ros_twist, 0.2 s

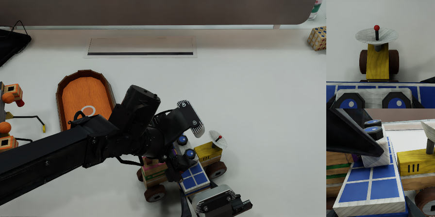R 250 -60 84, 93 35 -13, 36 -93 1, 63. L 320 -36 133, 27 -66 -70, -92 -38 0, 70. Camera -1 3 698, 61 1 -79, 0 -100 -2

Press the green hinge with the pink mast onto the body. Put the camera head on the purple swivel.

right_twist: {linear: {x: 0.000, y: 0.000, z: 0.000}, angular: {x: 0.00, y: 0.00, z: 0.00}}
right_gripper: {position: 0.051}
left_twist: {linear: {x: -0.008, y: -0.007, z: -0.002}, angular: {x: -0.05, y: -0.03, z: -0.28}}
left_gripper: {position: 0.057}
